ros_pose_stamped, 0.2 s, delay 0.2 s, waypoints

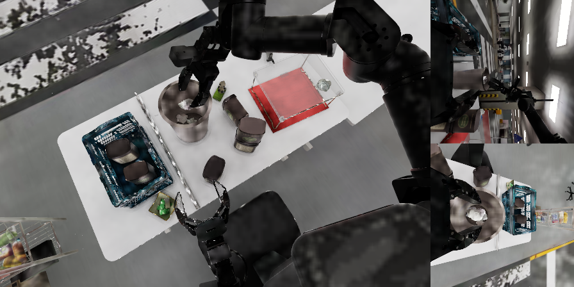R 585 -23 257, 1 52 -85, 100 -1 0, 65. L 317 106 293, 97 -23 5, -22 -97 -5, 97. Camera 208 104 956, 25 -16 -95, -54 -84 0
right_pose: {position: {x: 0.5845, y: -0.0225, z: 0.2574}, orientation: {x: -0.684, y: -0.677, z: -0.193, w: 0.191}}
right_gripper: {position: 0.0650}
left_pose: {position: {x: 0.3172, y: 0.1061, z: 0.2934}, orientation: {x: 0.683, y: -0.094, z: 0.722, w: 0.065}}
left_gripper: {position: 0.0966}

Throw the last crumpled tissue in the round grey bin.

right_pose: {position: {x: 0.5856, y: -0.0221, z: 0.2405}, orientation: {x: -0.687, y: -0.674, z: -0.194, w: 0.190}}
right_gripper: {position: 0.0758}
